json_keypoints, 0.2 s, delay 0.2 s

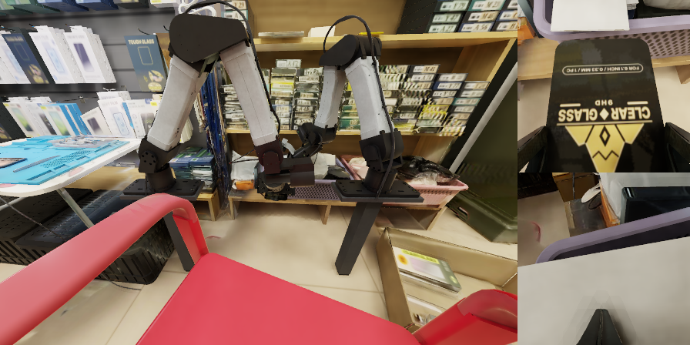R 277 -66 306, 17 72 -67, 96 -27 -5, 0. L 106 -37 325, 73 -13 -67, -14 -99 4, 75. Camera -393 12 669, 87 3 -50, 3 -100 -1
{"right": {"points": [257.1, -152.5, 387.1, 267.8, -63.4, 306.8, 287.0, -68.8, 305.8]}, "left": {"points": [17.7, -21.3, 405.5, 98.8, -83.7, 327.0, 112.3, 10.0, 323.6]}}

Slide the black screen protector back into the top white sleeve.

{"right": {"points": [244.5, -158.6, 373.8, 251.9, -76.8, 285.8, 270.9, -82.8, 284.1]}, "left": {"points": [20.7, -15.3, 400.3, 105.2, -68.6, 321.5, 116.6, 15.3, 322.5]}}
